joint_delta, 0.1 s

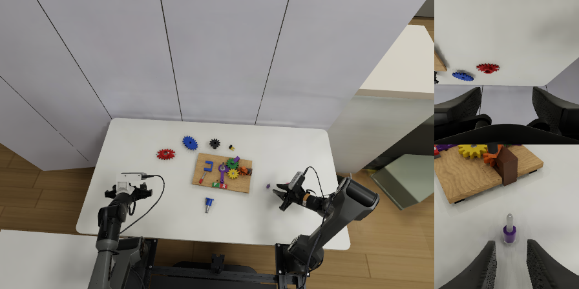R joints -32 114 -25 -91 -59 3, 274 -264 52, 51 68 -52, 80 -60 0, 26. L joints 11 43 -24 -5 33 9, 220 325 185, 68 5 -73, -6 100 1, 69. Camera -95 6 1091, 49 0 -87, 3 -100 1

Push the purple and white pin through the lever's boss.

R505510497502482497501 L500500500500500500501
